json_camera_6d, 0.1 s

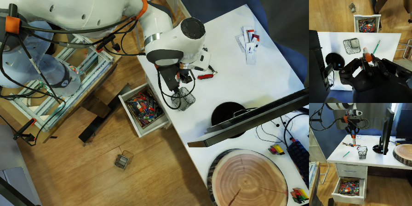R 108 -120 854, 2 24 97, -46 -86 22, 27. Camera 1038, 0 -21 -98
{"arm": {"position": [0.108, -0.120, 0.854], "rotation": [-0.886, 0.454, -0.098, -0.464, -0.857, 0.222], "gripper": 0.027}}

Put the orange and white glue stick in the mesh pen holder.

{"arm": {"position": [0.122, -0.090, 0.846], "rotation": [-0.866, 0.488, -0.110, -0.500, -0.848, 0.174], "gripper": 0.000}}
